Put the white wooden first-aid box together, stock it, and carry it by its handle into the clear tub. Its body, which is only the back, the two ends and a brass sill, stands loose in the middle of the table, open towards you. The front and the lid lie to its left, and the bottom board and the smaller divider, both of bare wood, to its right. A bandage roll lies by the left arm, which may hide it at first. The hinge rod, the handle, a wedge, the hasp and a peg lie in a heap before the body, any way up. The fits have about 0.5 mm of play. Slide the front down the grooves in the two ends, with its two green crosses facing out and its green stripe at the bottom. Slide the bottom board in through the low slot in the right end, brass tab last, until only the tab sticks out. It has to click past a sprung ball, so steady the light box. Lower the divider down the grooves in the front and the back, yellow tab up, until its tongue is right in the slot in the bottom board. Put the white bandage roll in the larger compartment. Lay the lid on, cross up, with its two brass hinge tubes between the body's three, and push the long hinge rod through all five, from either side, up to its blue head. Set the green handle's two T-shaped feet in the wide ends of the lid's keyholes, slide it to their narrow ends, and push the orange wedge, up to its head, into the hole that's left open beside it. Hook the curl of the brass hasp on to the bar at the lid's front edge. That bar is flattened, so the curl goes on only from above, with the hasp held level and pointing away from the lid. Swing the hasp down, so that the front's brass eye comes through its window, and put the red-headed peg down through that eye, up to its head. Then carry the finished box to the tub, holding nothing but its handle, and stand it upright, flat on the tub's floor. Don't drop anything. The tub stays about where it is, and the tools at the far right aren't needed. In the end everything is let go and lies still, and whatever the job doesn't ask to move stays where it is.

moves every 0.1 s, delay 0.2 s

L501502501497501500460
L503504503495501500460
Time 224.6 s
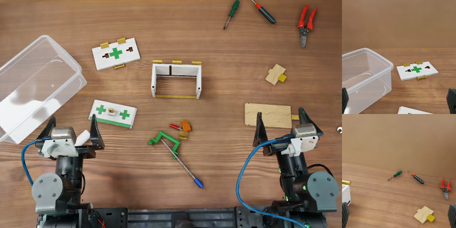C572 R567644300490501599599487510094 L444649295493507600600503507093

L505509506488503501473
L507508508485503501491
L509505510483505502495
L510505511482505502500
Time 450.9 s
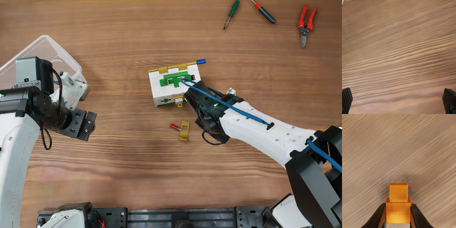C572 R540694302516597518578499437021 L442661295504598517596501471086

R504506507503504498500
R504505506503504497500
R503503506503503498500
R503501506503503498500
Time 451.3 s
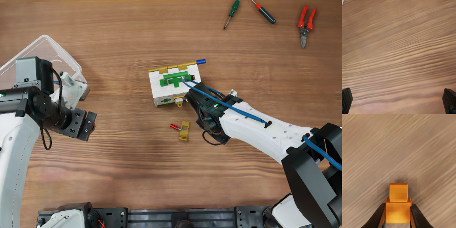C572 R540696302517597518576499435021 L442661295504598517596501471086

R503500506503503498500
R503500506503503498500
R503500506503503498500
R503500506503502498500
R503500505503502498500
R502500504502502498500
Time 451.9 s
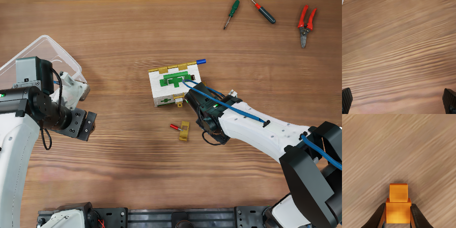C572 R540696303517597519575499434021 L442661295504598517596501471086

R502500503
R502499502
R501499502
R501500502
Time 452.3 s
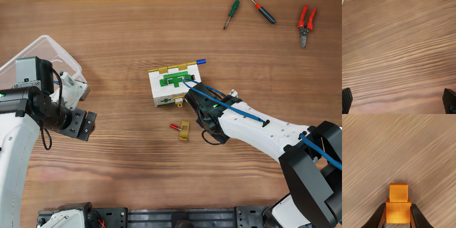C572 R540696303518596520574500433021 L442661295504598517596501471086

R501499502
hold
hold
hold
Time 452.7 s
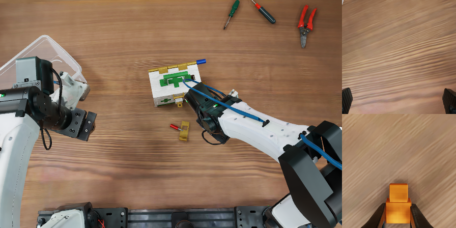C572 R541696304519596520574500433021 L442661295504598517596501471086

R499500501500500500515
R499500501500500500515
R498500501500500501509
R497500501
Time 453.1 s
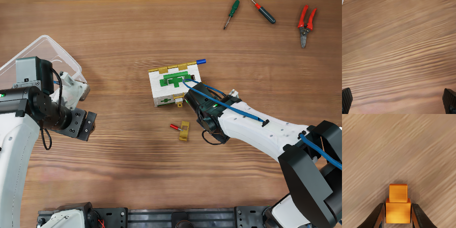C572 R542696304520596520574499433034 L442661295504598517596501471086

R497500501
R497500501
R496498500
R495496499499499502500
R494489499
R494483498
R493474498501499501500
R492467499503499501500
